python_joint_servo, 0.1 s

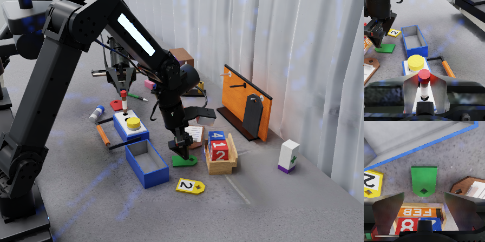R joints 17 122 74 -28 10 39, 407 -157 44, 23 -10 -97, 39 92 0, 66. L joints -4 131 86 -67 57 -62, 337 81 121, -27 -83 -49, -95 32 -1, 16. Camera 23 -833 611, 41 74 -53, 87 -49 0
right.servo_j([0.296, 2.125, 1.291, -0.496, 0.174, 0.686])
right.gripper.move(0.066)
left.servo_j([-0.073, 2.289, 1.503, -1.163, 1.002, -1.089])
left.gripper.move(0.016)

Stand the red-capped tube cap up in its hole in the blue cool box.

right.gripper.move(0.067)
left.servo_j([-0.073, 2.310, 1.497, -1.137, 1.002, -1.080])
left.gripper.move(0.002)
